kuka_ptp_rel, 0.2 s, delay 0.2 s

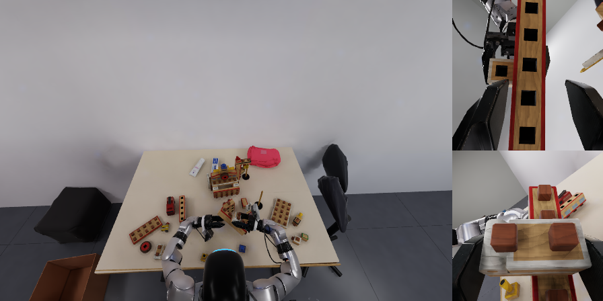R joints -40 -53 13 1 80 41 50, 294 -47 177, 21 98 5, 82 -15 -55, 63. L joints -55 35 -39 33 105 -23 77, 298 7 129, -3 -98 18, 79 -14 -60, 47. Camera -61 -8 1004, 70 1 -72, 2 -100 1

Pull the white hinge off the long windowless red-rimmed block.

R: GRIP(22.7)
L: PTP_REL {A1 -0.82, A2 0.48, A3 -2.83, A4 -0.67, A5 -1.78, A6 1.62, A7 -1.29}
L: GRIP(47.7)
